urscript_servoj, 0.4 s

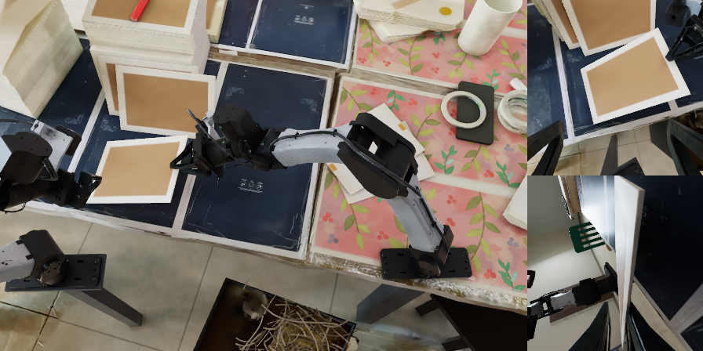R joints 60 127 83 17 -33 82, 212 140 102, -10 92 -38, -8 -39 -92, 17. L joints -50 38 57 -72 -15 -18, 141 316 226, 57 -28 -77, -45 -89 -1, 95. Camera -256 -29 1026, 43 -2 -90, -3 -100 1
servoj([1.0544, 2.2149, 1.4446, 0.2926, -0.5746, 1.4250]) # right
rq_move(211) # right
servoj([-0.8722, 0.6630, 0.9895, -1.2485, -0.2651, -0.3178]) # left
rq_move(8) # left

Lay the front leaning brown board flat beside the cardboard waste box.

servoj([1.0518, 2.2309, 1.4326, 0.3147, -0.5745, 1.4124]) # right
rq_move(120) # right
rq_move(5) # left
